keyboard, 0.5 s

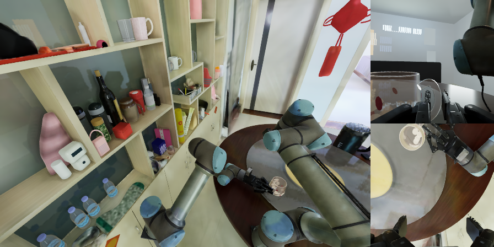R 468 584 659, 7 89 44, -99 -1 17, 88. L 468 906 534, 69 -10 -72, -73 -1 -69, 19. Camera 996, -5 55 83, 100 9 0

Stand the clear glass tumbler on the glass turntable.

L> a13 r9 w14 q1 x1
